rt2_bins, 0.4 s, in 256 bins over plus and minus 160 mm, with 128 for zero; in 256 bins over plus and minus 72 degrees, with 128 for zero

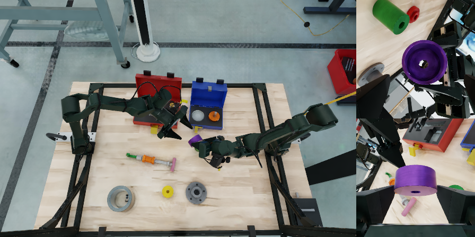R -4 -83 128, 34 81 -49, 43 -59 -68, 62. L 36 -26 150, -48 -78 -40, 33 -58 74, 76. Camera -304 10 1007, 43 -1 -90, 0 -100 1

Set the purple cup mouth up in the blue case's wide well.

0 128 129 128 128 126 130 188 128 128 128 128 128 128 11
